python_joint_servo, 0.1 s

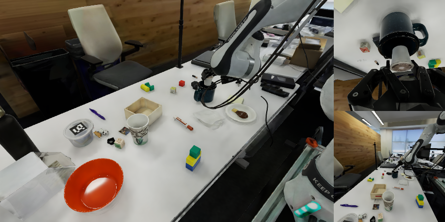R joints -53 34 28 -134 2 201 -23, 591 -260 134, 60 -12 -79, 21 98 1, 51. Camera 86 433 572, 61 -49 -63, -64 -77 -1
arm.servo_j([-0.927, 0.587, 0.484, -2.335, 0.034, 3.504, -0.403])
arm.gripper.move(0.051)

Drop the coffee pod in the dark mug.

arm.servo_j([-0.890, 0.663, 0.450, -2.284, 0.036, 3.540, -0.419])
arm.gripper.move(0.012)
